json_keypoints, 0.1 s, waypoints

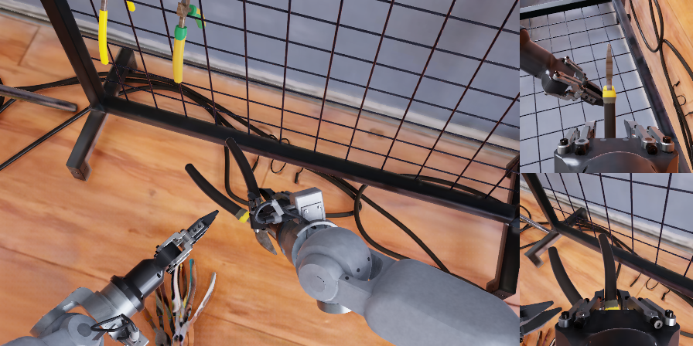R 530 74 235, 58 43 -69, 46 -87 -16, 18. L 473 140 240, 80 -60 -8, 7 22 -97, 40. Camera 122 15 1254, 40 5 -92, 12 -99 0
{"right": {"points": [460.8, 22.0, 318.0, 521.8, 89.9, 237.9, 539.0, 57.1, 232.0]}, "left": {"points": [377.7, 211.7, 248.6, 475.6, 146.5, 210.4, 471.3, 133.5, 268.7]}}

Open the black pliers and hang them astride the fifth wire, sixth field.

{"right": {"points": [462.4, 21.7, 319.9, 527.8, 81.9, 238.6, 536.9, 64.4, 235.5]}, "left": {"points": [378.3, 210.7, 250.0, 476.2, 145.0, 212.6, 471.6, 132.3, 271.0]}}
